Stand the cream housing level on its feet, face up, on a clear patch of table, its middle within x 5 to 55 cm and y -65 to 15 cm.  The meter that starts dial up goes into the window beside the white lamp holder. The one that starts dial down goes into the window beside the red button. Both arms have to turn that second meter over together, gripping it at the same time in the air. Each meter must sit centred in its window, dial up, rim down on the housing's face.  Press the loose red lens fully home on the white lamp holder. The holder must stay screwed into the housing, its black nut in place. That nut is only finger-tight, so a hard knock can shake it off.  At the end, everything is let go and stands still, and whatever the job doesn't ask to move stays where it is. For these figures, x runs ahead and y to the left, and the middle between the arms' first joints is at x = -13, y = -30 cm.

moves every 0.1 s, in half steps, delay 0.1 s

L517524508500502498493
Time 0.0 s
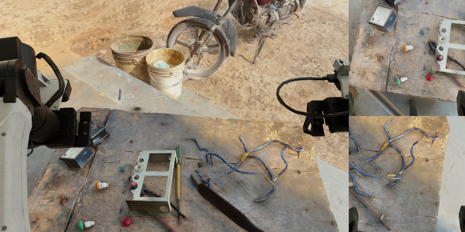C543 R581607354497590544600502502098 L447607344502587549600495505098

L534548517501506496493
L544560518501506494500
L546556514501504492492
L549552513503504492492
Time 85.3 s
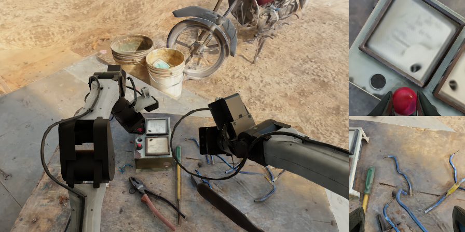C543 R530642379494574567600501507085 L474668409538590520558494419023

L498512500
L498510500
L500506500
L500506500
L500506500
L500504498
L500504498
L500504498
L500504498
L500504500
L500504500
L500504500
L500500500498500500515
L500496500498500500515
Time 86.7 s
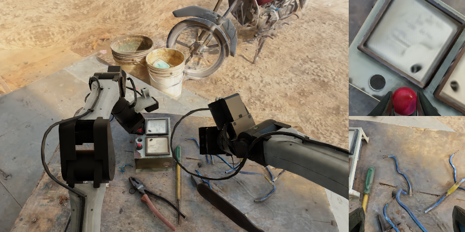C543 R530642379494574567600501507085 L474668409538590520558493419024

L500490502500500498513
L502476502504500499500
L501452504510500499500
L501426504516500498500
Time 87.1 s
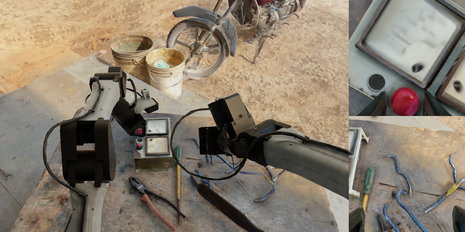C543 R530642379494574567600501507085 L473670409538591518558493419036

L497402504520500499500
L494378503526500500500
L473356490526500500500
L475358491527500498500
L458350482525500495500
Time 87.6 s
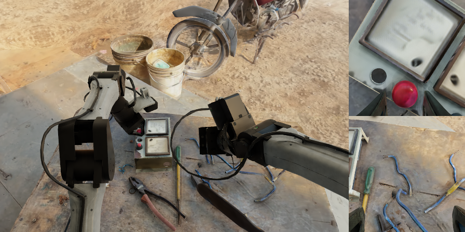C543 R530642379494574567600501507085 L471664408536591521558496419036

L444356468521502495500
L435358459521502495500
L455368476525504495500
L486382486525506493500
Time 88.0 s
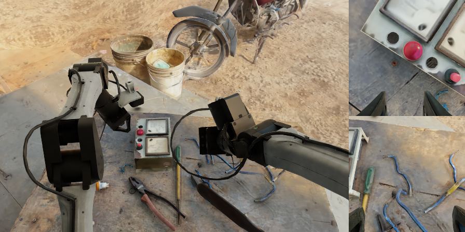C543 R530642379494574567600501507085 L459656403534591522560497420036

L511402491521506493500
L517410494519506493500
L517412494519504493500
L517410496519504493500
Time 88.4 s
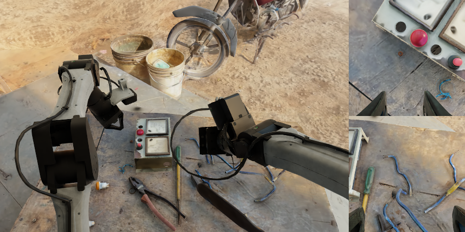C543 R530642379494574567600501507085 L458655403535591522560497420036

L515414496519504493500
L510428497517502496500
L506450499512502498500
L502476500
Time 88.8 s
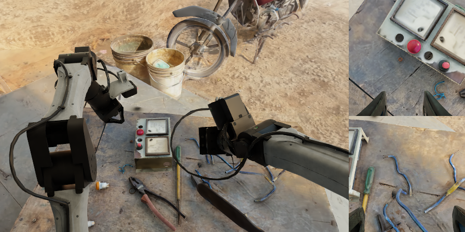C543 R530642379494574567600501507085 L460644402538588529558502419036

hold
L498506502
L498506502
L498506502
L498506502
L498506502
L498506502
L500506502
L500506502
L498504502
L498504502
L500504502
L498504502
L498504502
L498506502
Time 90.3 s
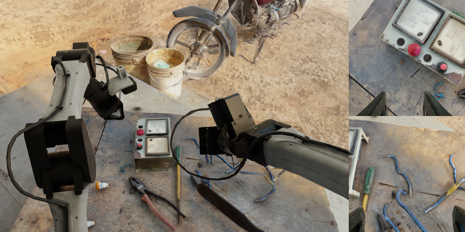C543 R530642379494574567600501507085 L460643402538587530558503419036

L500506500
L500508500
L500506500
L498506500
hold
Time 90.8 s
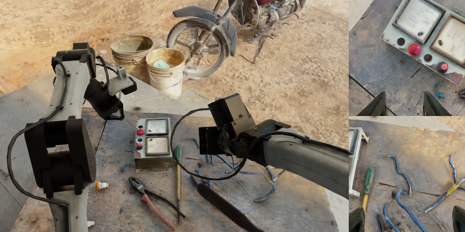C543 R530642379494574567600501507085 L460644402538588530558502419036

done
